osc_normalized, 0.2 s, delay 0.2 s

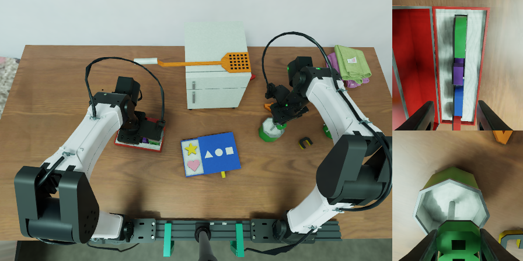R 360 -265 108, -1 -1 -100, 39 -92 0, 31. L 304 220 101, 5 0 -100, -99 15 -5, 35. Camera 67 33 794, 34 -1 -94, 0 -100 1

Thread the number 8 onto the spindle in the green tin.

[-0.039, 0.012, -0.027, 0.004, 0.005, -0.002, 0.45, 0.000, 0.000, 0.000, 0.000, 0.000, 0.000, 0.20]
